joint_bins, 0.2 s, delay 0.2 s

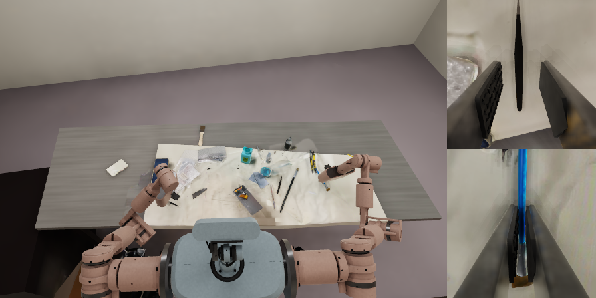R joints -64 50 95 -83 44 100 -22, 520 -533 -3, 24 11 -96, 26 -96 -5, 5. L joints -121 -90 136 -108 -23 130 58, 415 277 42, 4 8 -100, -90 43 0, 31. Camera -172 2 1315, 57 0 -82, -3 -100 -2

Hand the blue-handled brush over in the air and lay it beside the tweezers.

122 125 132 122 132 129 129 0 128 128 128 128 128 128 128 124
